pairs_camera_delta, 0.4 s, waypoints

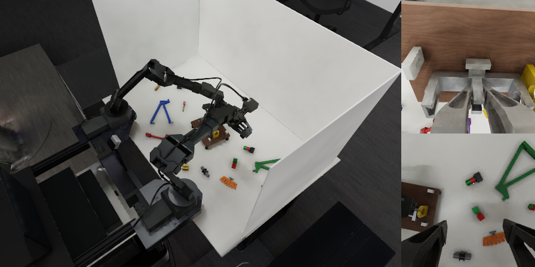R 170 -18 1194, 30 30 90, 63 65 -43, 67. L 41 -40 1452, -24 66 71, 47 72 -52, 12. Camera 1231, 0 -58 -81

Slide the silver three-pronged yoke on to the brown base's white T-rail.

R: position x=+0 y=+0 z=+0 rotation rx=+0.0 ry=-0.1 rz=+0.0 | L: position x=+8 y=-3 z=+3 rotation rx=+0.1 ry=+0.0 rz=+0.2 grip=-12
